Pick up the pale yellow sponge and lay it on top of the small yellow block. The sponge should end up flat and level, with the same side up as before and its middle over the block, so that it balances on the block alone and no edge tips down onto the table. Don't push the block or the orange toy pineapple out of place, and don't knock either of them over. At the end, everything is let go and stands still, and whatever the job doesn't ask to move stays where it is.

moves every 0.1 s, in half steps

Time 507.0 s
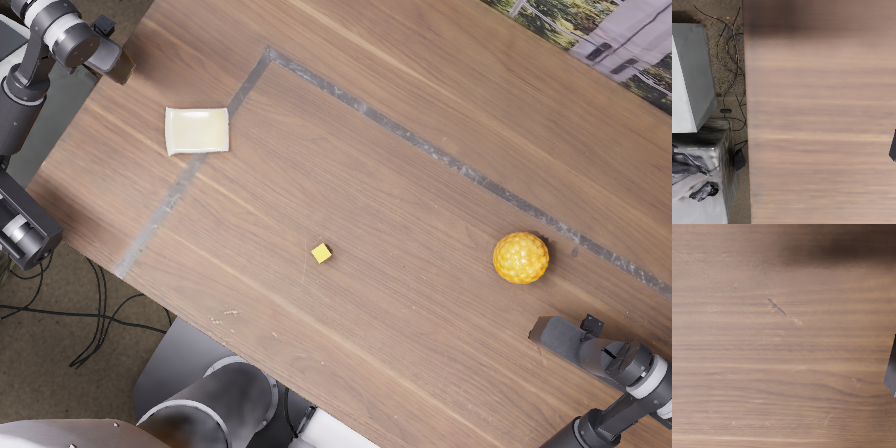C585 R587820227499600499586500448080e559800167 L408819341501600501585500447080e371801285

L521502496500514500500e504498502
R500496504 L578506482500548500500e516490511
R500496504 L637514459502584499500e528484518
R500498504 L664522435503606501500e537478522
L656528414500608504500e541476519
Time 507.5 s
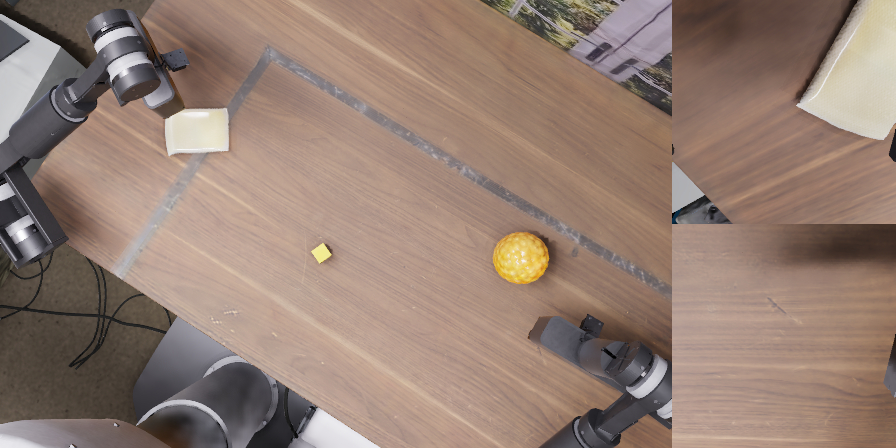C585 R587820227499600499586500448080e559800167 L436823331502600500536499407080e376798288

L624526415500590504500e538478516
L576518441499558503500e525484510
L529508475499524503500e510492505
L505500497
hold
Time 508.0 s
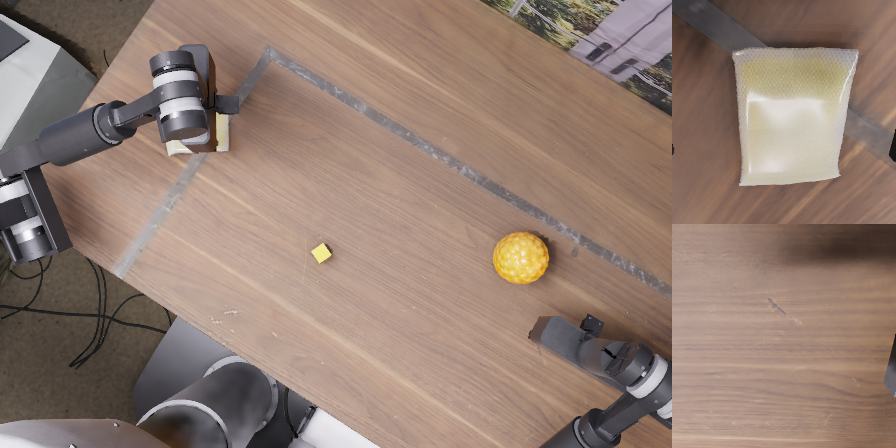C585 R587820227499600499586500448080e559800167 L450826320501600499502499400080e380796290

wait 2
L491524496e484512493
L469568491e450532480
L458580489501500502500e442536475
L471546492e464522485
L491512496
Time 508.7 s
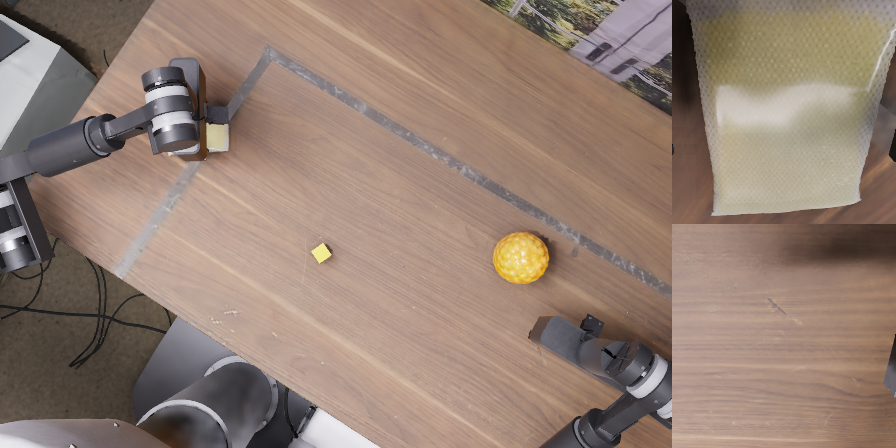C585 R587820227499600499586500448080e559800167 L444838319500600499502499400080e372800287

hold
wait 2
L494504499
L491508496
L489508497
L488510496
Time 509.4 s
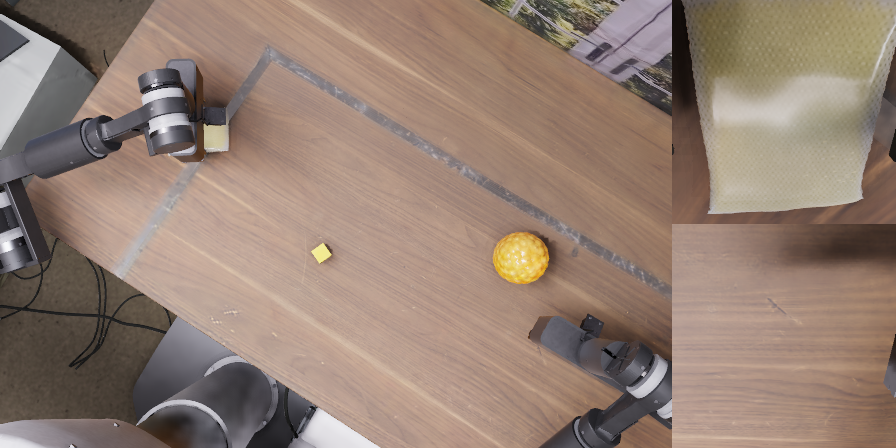C585 R587820227499600499586500448080e559800167 L442839319500600500502500400080e371801287

L492506498
L497506499
L500508500
L499510498
L497510499
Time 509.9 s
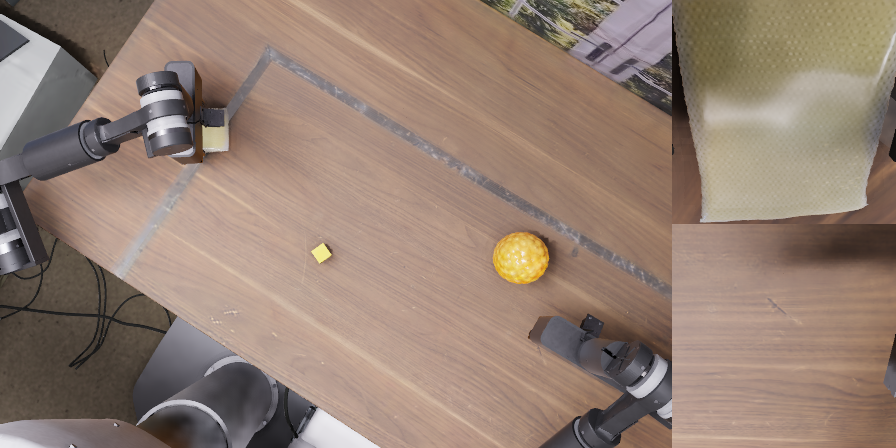C585 R587820227499600499586500448080e559800167 L442840319500600500502500400080e370802286

L497508499
L500508500
L500506500
L499506498
L500506500
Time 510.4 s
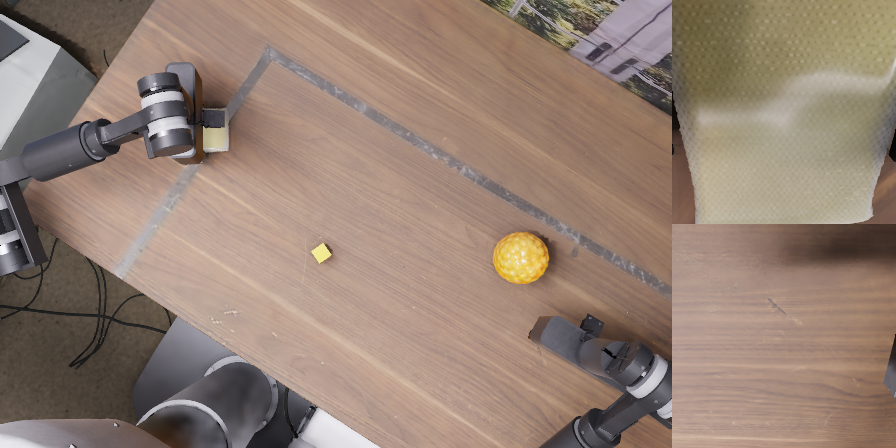C585 R587820227499600499586500448080e559800167 L442842319500600500502500400080e369802286

L500506500
L500504500
L499504498
L497506499
L498506501
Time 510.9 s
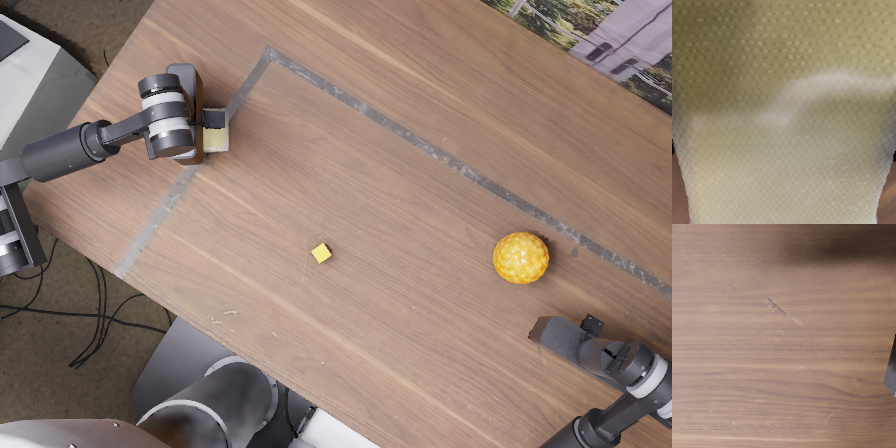C585 R587820227499600499586500448080e559800167 L442843319500600500502500400080e369802285

L500506500
L500506500
L499506498
hold
hold
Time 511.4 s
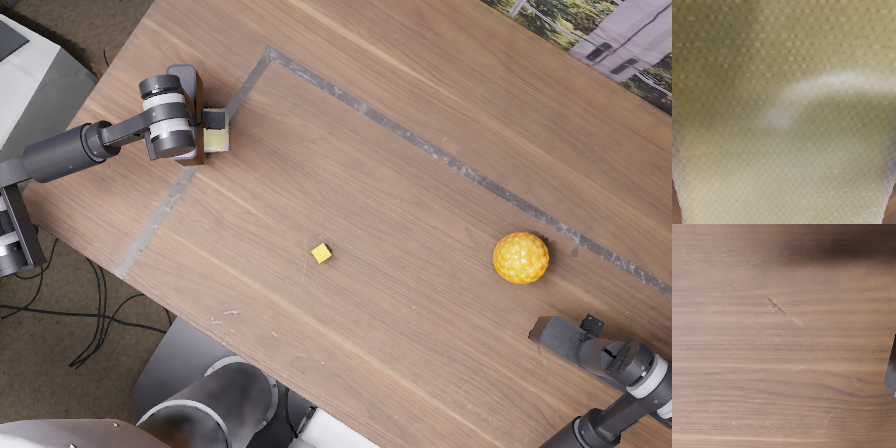C585 R587820227499600499586500448080e559800167 L442844318500600500502500400080e369802285

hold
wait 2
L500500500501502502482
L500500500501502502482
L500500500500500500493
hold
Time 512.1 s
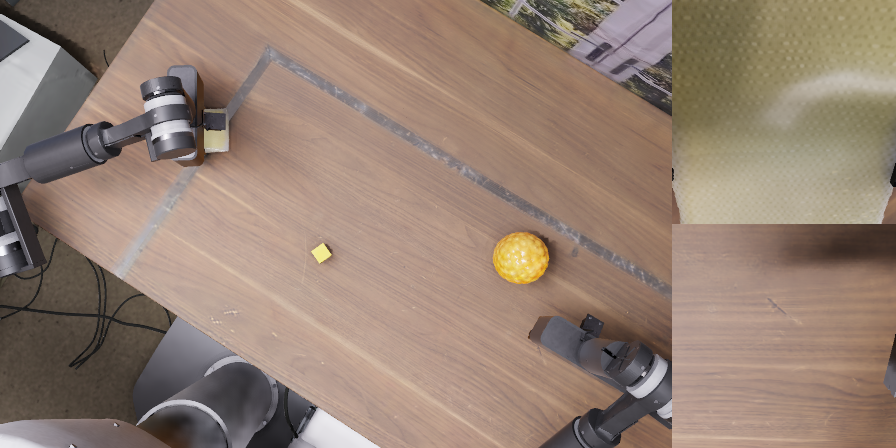C585 R587820227499600499586500448080e559800167 L442845318500600500501500400067e371801285

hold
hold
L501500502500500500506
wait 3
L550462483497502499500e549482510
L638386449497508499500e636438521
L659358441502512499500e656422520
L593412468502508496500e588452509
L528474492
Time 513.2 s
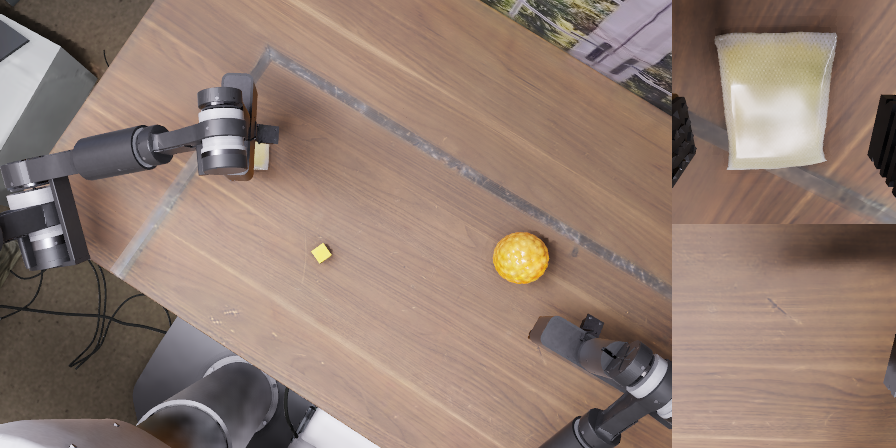C585 R587820227499600499586500448080e559800167 L465825309500600499495499400064e391791288

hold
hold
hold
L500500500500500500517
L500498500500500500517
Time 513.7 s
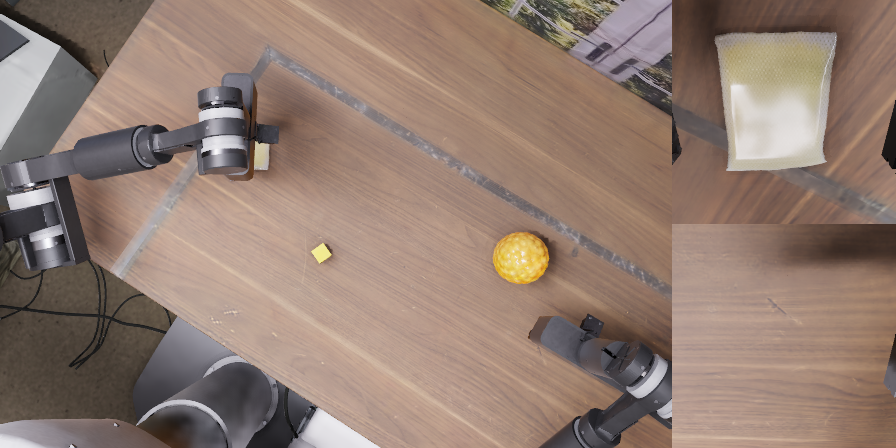C585 R587820227499600499586500448080e559800167 L465825309500600499495499400077e391791288

L500498500500500500505
Le495496510
Le495496510
L498500504
hold
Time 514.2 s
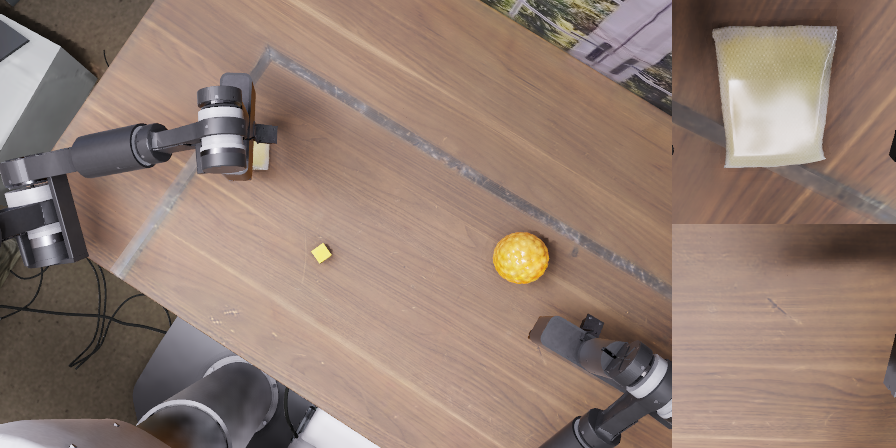C585 R587820227499600499586500448080e559800167 L464825309499600499496499400080e390792289

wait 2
L497526502e487508499
L489578509502502499500e466526491
L480592510e459530488
L480552503e476518492
L492514498
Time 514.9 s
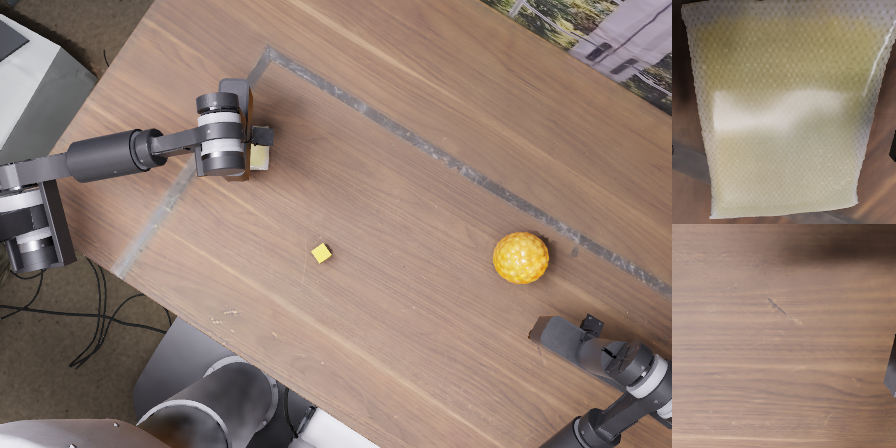C585 R587820227499600499586500448080e559800167 L462838311500600500496500400080e385795288

hold
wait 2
L494504499
L490506499
L487508499
L487508499
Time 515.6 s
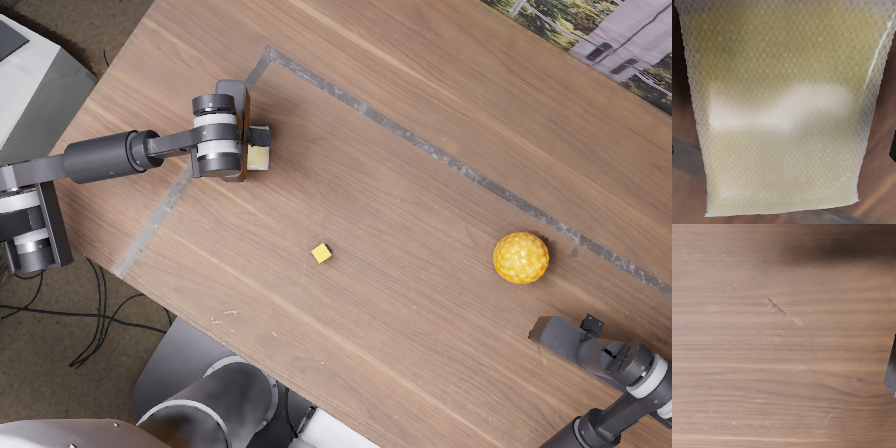C585 R587820227499600499586500448080e559800167 L460839311500600500496500400080e384796287

L490506499
L494508499e490498511
L497510499e493496511
L497510502
L500508500
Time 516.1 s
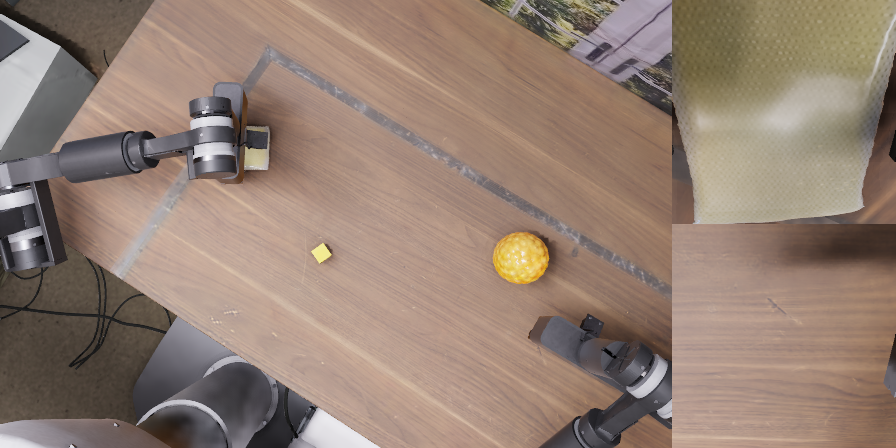C585 R587820227499600499586500448080e559800167 L459841310500600500495500400080e381797288

L500508500
L500506500
L500506500
L500506500
L497506499
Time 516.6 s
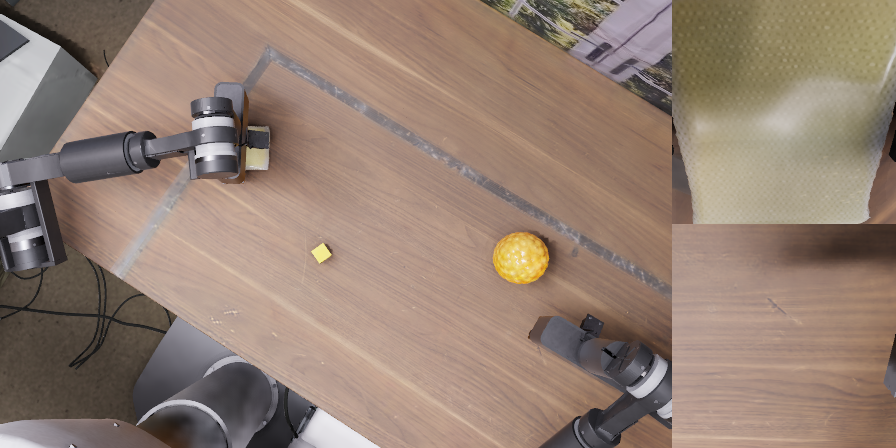C585 R587820227499600499586500448080e559800167 L459842311500600500495500400080e381797288

L497506499
L500506500
L500506500e498496508
L499506498e496496509
L498504501
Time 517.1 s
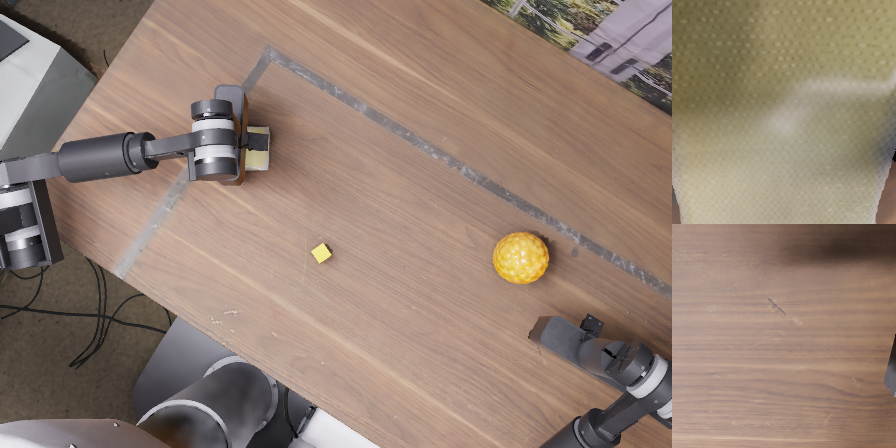C585 R587820227499600499586500448080e559800167 L459844310500600500495500400080e380797289

L498504501
L498506501
L500506500
hold
hold
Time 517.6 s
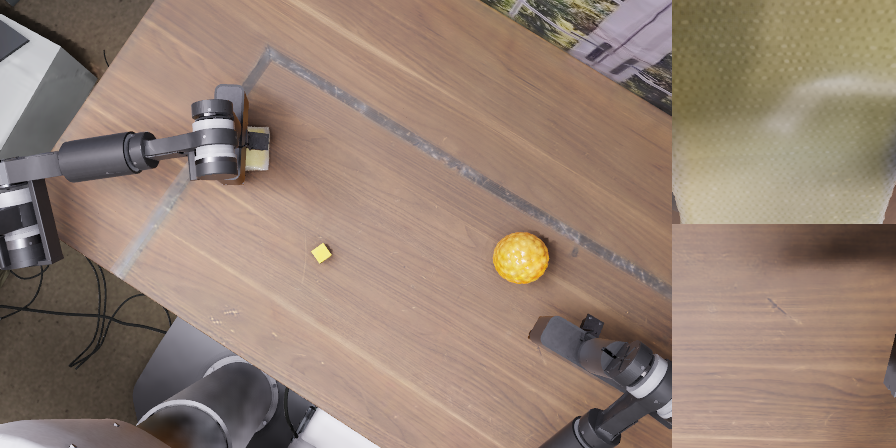C585 R587820227499600499586500448080e559800167 L459845311500600500495500400080e380797289

hold
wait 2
L500498500501500502482
L500496500501500502482
L500498500500500500493
hold
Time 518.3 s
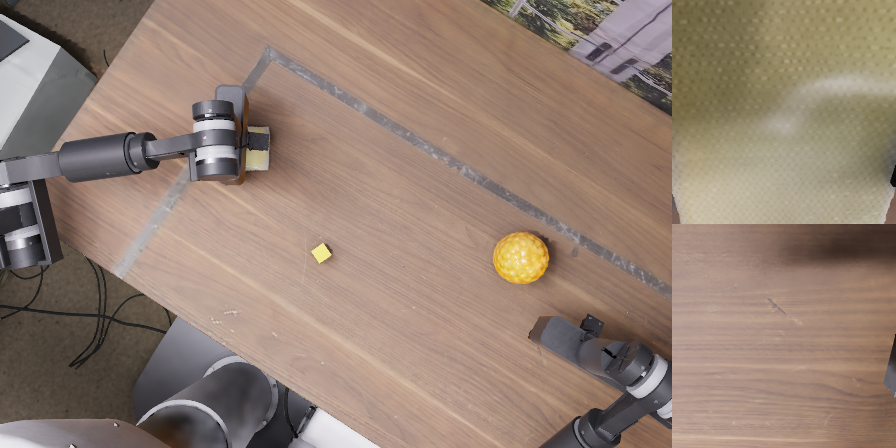C585 R587820227499600499586500448080e559800167 L459845311500600500495500400067e381796289

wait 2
L525468472498500501506e527492495
L566410421e576474486
L579394411e585470482
L546438452e547482489
L514482489
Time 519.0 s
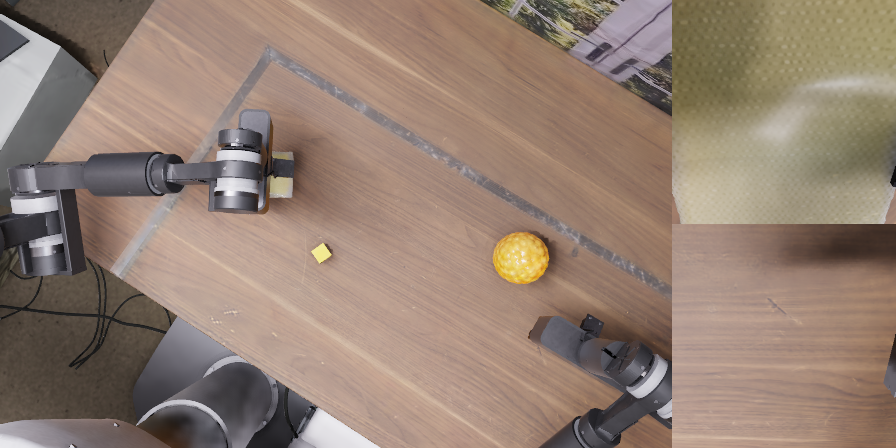C585 R587820227499600499586500448080e559800167 L470829297500600499494499400067e394792285

hold
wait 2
L533510463e523498483
L602528377e577486442
L647528313e618470410
L621512339e599468421
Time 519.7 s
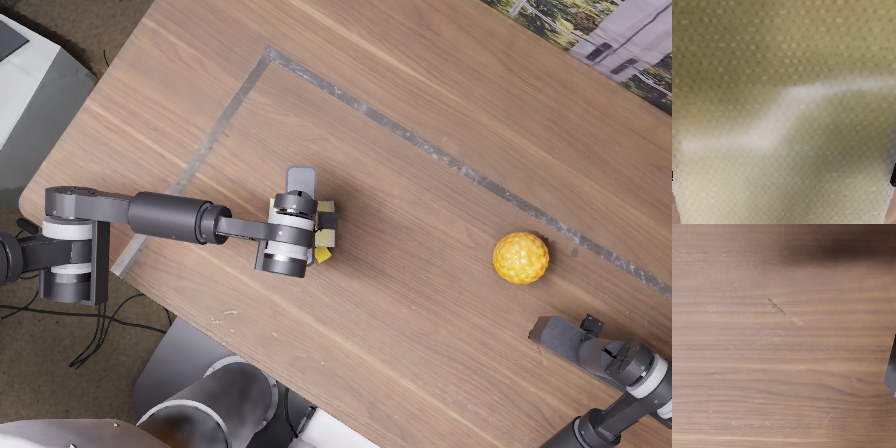C585 R587820227499600499586500448080e559800167 L490834273499600500496499400067e407789276

L555498423e547482461
L512496481
L500500500
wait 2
L500504500
L500506500
L499508498
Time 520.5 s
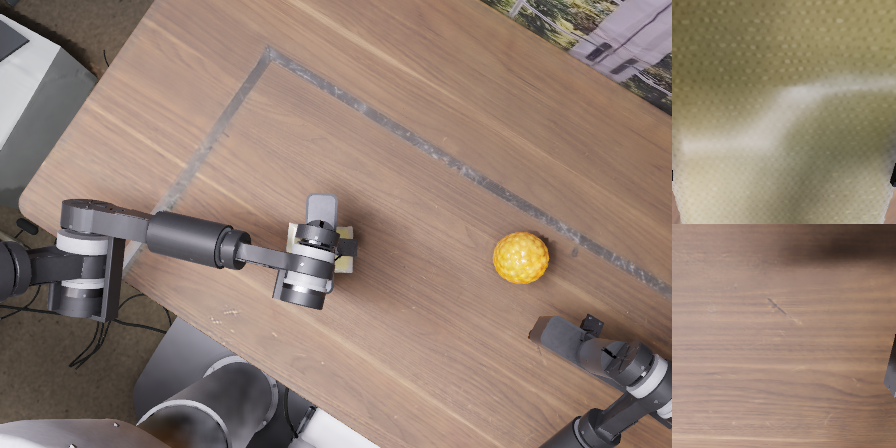C585 R587820227499600499586500448080e559800167 L494834267499600499495499400067e412787272

L499508498
L498508501
L498506501
L498506501
L500506500
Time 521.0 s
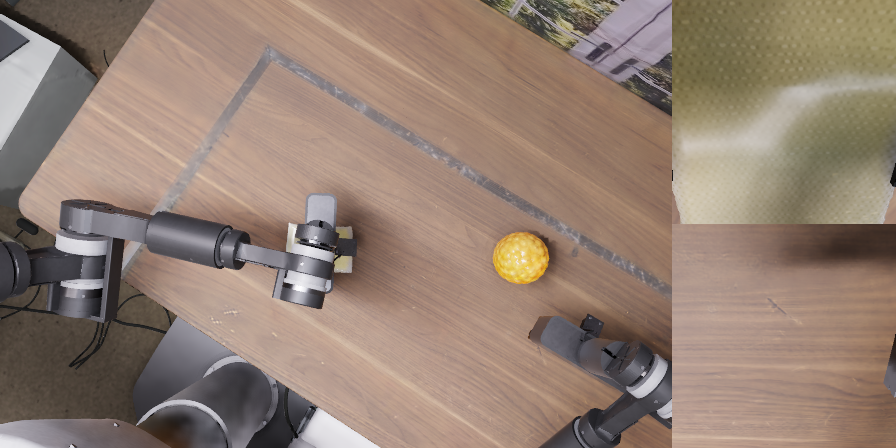C585 R587820227499600499586500448080e559800167 L494836267499600499495499400067e412787271

L499506498
L499506498
L500506500
L498506501
L498506501
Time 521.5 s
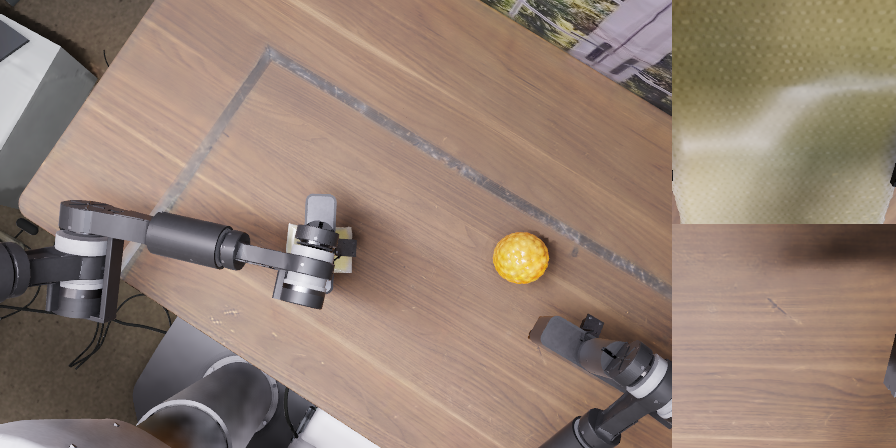C585 R587820227499600499586500448080e559800167 L494837267499600499495499400067e411787271

L500506500
L500506500
L497506499
hold
hold
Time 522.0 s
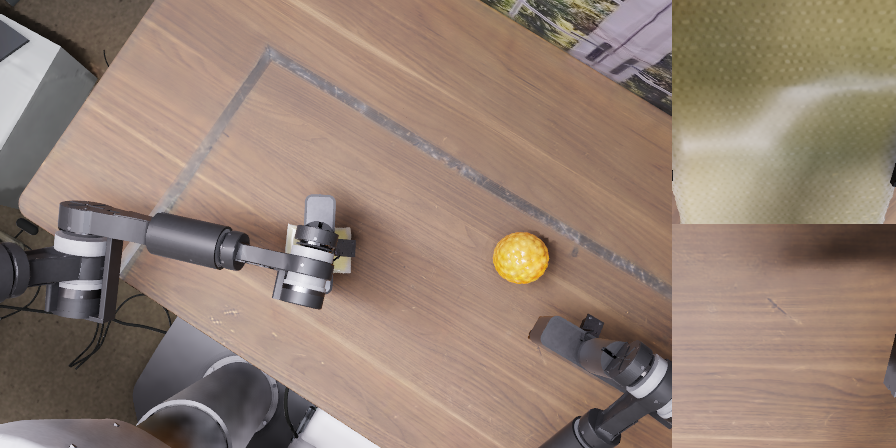C585 R587820227499600499586500448080e559800167 L493838267499600499495499400067e411788271

hold
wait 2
L500498500502500499514
L500498500502500499514
L500500500500500500505
hold
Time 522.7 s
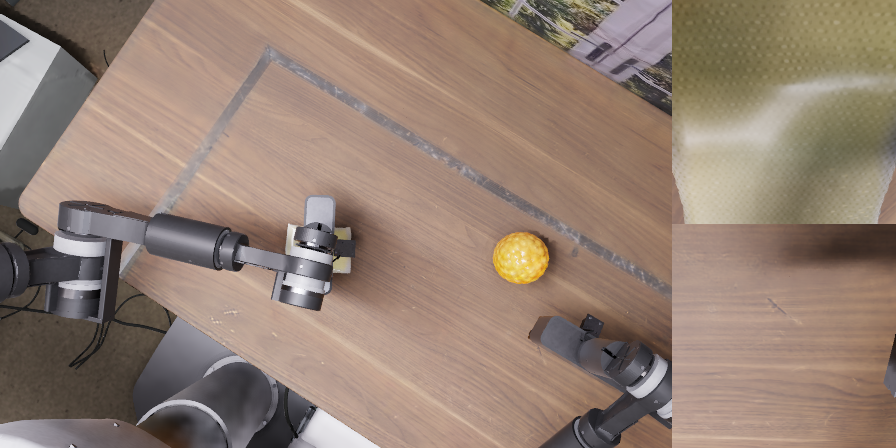C585 R587820227499600499586500448080e559800167 L493838267499600500495500400080e411788271

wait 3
L500488500
L500476500
L502470499
L503472501
L503472501
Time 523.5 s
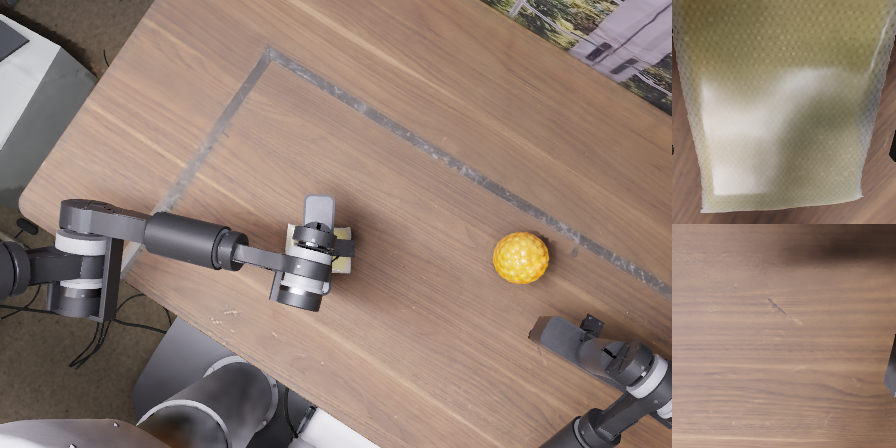C585 R587820227499600499586500448080e559800167 L493834267499600500495500400080e412787272

L500472500
L502470499
L503472501
L503484501
L501496502
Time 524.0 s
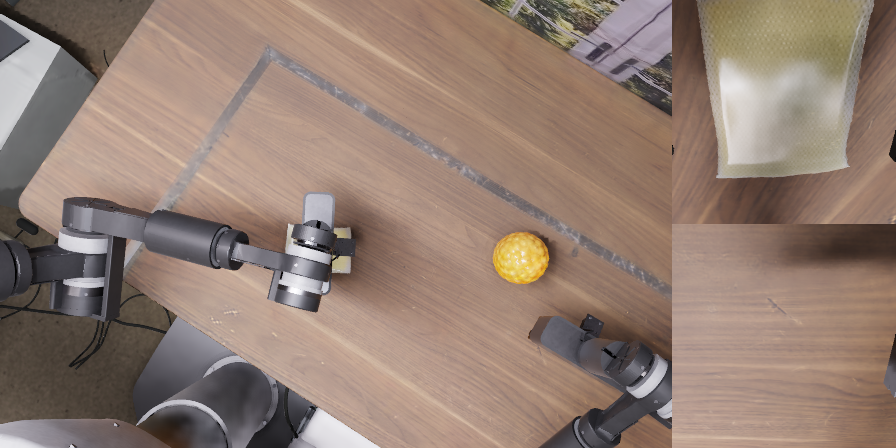C585 R587820227499600499586500448080e559800167 L493828267499600500495500400080e413785272

hold
hold
hold
hold
hold
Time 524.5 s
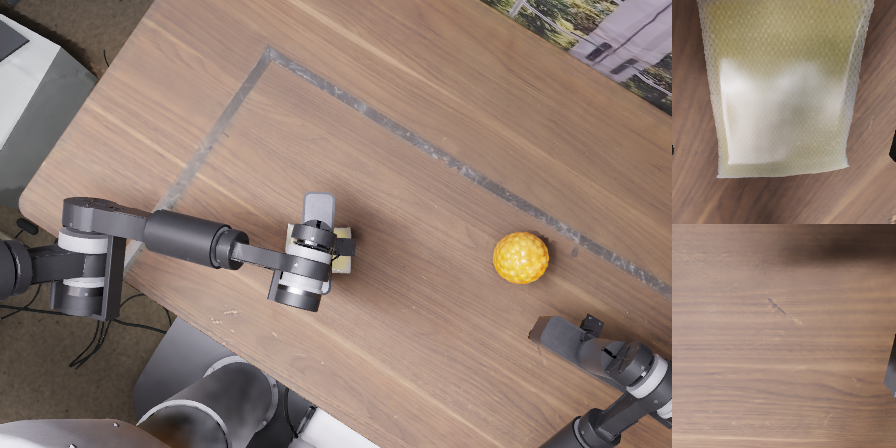C585 R587820227499600499586500448080e559800167 L493828267499600500495500400080e413785272

hold
hold
hold
hold
hold
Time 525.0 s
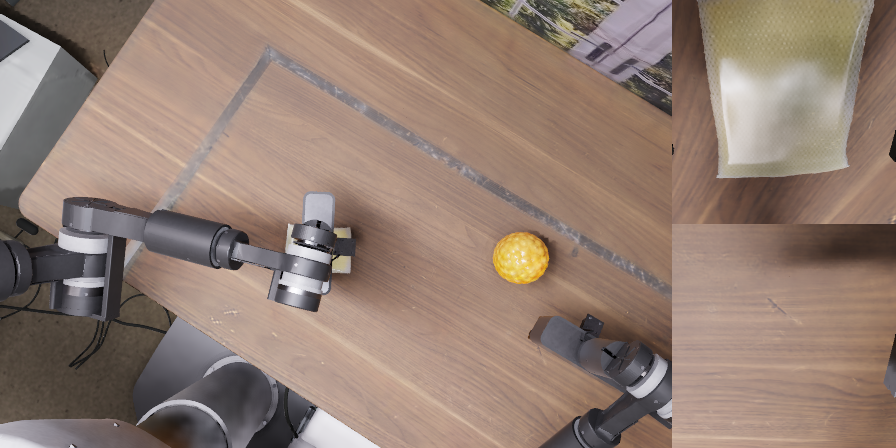C585 R587820227499600499586500448080e559800167 L493828267499600500495500400080e413785272

hold
hold
hold
hold
hold
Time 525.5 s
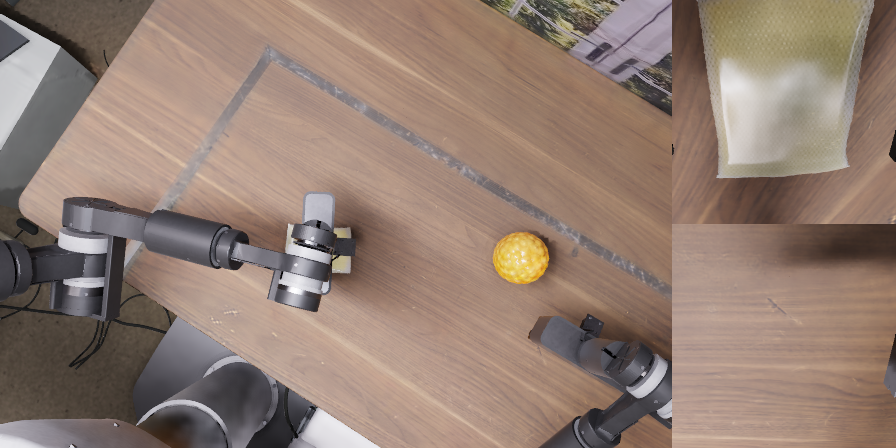C585 R587820227499600499586500448080e559800167 L493828267499600500495500400080e413785272

done
